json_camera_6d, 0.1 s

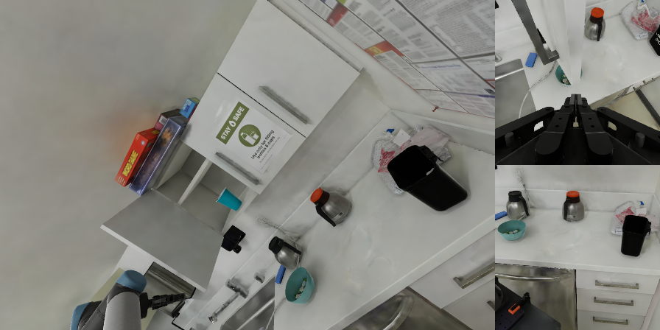R -245 476 778, 87 8 48, 44 -54 -71, 1. Camera 687, -82 -57 -8
{"arm": {"position": [-0.245, 0.476, 0.778], "rotation": [-0.207, -0.837, 0.507, 0.443, -0.542, -0.714], "gripper": 0.001}}

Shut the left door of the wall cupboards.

{"arm": {"position": [-0.255, 0.482, 0.821], "rotation": [-0.265, -0.886, 0.381, 0.401, -0.460, -0.792], "gripper": 0.000}}
